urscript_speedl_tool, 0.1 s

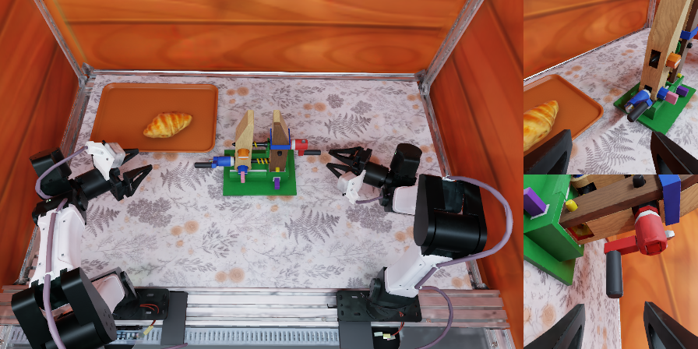R 209 833 498, -86 17 48, 1 -94 35, 43. L -261 744 435, 72 25 65, 66 1 -75, 52. Camera 957, 2 88 48, 100 -3 0

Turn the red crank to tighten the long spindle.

speedl(in_tool([0.006, -0.003, 0.076, 0.00, 0.00, 0.00]), a=5) # right
rq_move(131) # right
speedl(in_tool([0.000, 0.000, 0.000, 0.00, 0.00, 0.00]), a=5) # left
rq_move(107) # left
